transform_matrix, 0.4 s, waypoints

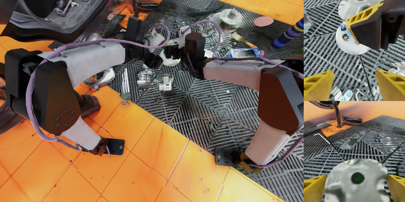R 529 -10 105, 86 35 -37, 37 -93 -2, 88. L 448 93 103, 47 -47 -74, -70 -71 0, 65. Camera 73 59 560, 29 6 -95, 8 -100 -4
right matrix: 0.353 0.369 0.860 0.529 0.117 -0.929 0.351 -0.010 0.928 -0.024 -0.371 0.105; gripper: 0.088
left matrix: 0.530 -0.704 0.472 0.448 -0.523 -0.710 -0.472 0.093 0.667 0.003 -0.745 0.103; gripper: 0.065

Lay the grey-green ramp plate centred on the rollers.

right matrix: 0.377 0.413 0.829 0.526 0.144 -0.911 0.388 0.009 0.915 -0.026 -0.402 0.079; gripper: 0.078
left matrix: 0.530 -0.704 0.473 0.448 -0.523 -0.710 -0.472 0.093 0.668 0.003 -0.744 0.103; gripper: 0.066
